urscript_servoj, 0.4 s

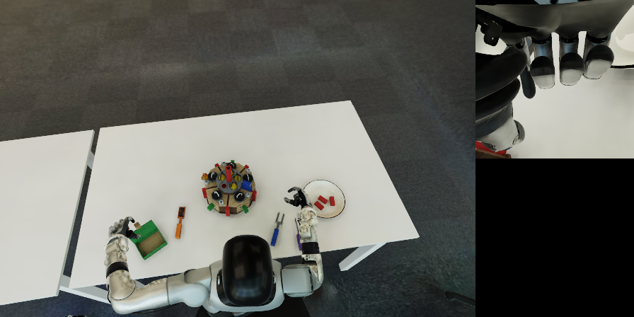R joints -7 -26 -2 -2 -16 30 18, 367 -189 82, 41 74 -53, -84 53 9, 32, tips -13 -74 136, -14 -119 135, 2 -82 86, 16 -84 82, 28 -86 76. L joints 49 92 15 14 -24 -7 -7, 225 411 120, 24 -43 -87, 87 50 0, 53, tips 12 64 139, 10 131 135, 17 82 84, 30 83 78, 44 87 71. Camera -136 10 1121, 56 0 -83, -2 -100 -2
servoj([-0.1271, -0.4561, -0.0311, -0.0351, -0.2809, 0.5243, 0.3188]) # right
rq_move(148) # right
set_thumb([-0.013, -0.074, 0.136]) # right
set_index([-0.014, -0.119, 0.135]) # right
set_middle([0.002, -0.082, 0.086]) # right
set_ring([0.016, -0.084, 0.082]) # right
set_little([0.028, -0.086, 0.076]) # right
servoj([0.8509, 1.6009, 0.2543, 0.2417, -0.4109, -0.1305, -0.1250]) # left
rq_move(79) # left
set_thumb([0.012, 0.064, 0.139]) # left
set_index([0.010, 0.131, 0.135]) # left
set_middle([0.017, 0.082, 0.084]) # left
set_ring([0.030, 0.083, 0.078]) # left
set_little([0.044, 0.087, 0.071]) # left

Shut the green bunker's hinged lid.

rq_move(144) # right
set_thumb([-0.013, -0.075, 0.136]) # right
servoj([0.9979, 1.5748, 0.3703, 0.1493, -0.3842, -0.0902, -0.0797]) # left
rq_move(67) # left
set_thumb([0.012, 0.065, 0.139]) # left
